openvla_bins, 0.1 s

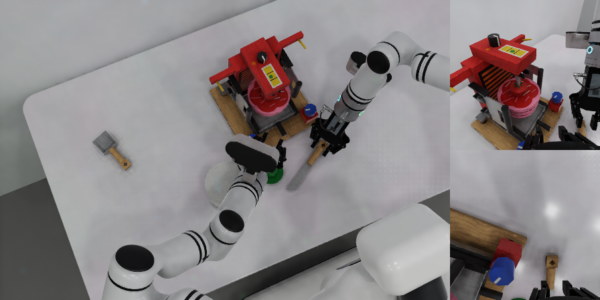R 221 -7 1413, -25 54 80, 80 58 -14, 26. L 100 -18 1322, 31 -49 81, 90 42 -10, 29. Camera 1420, 0 -23 -97

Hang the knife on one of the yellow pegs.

128 129 128 127 128 127 108 113 126 121 131 127 121 121
